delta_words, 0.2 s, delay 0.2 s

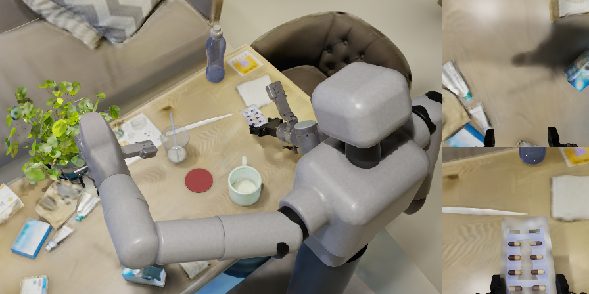R 127 1378 1026, -42 63 65, 87 8 48, 58. L -304 1296 718, -6 100 -4, 55 0 -83, 58. Camera 1521, 0 83 56, 100 0 0

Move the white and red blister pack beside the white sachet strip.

R left 180 down 10 near 112 tipnear 1 ccw 30 tipleft 7 close 41 L tipaway 0 close 1
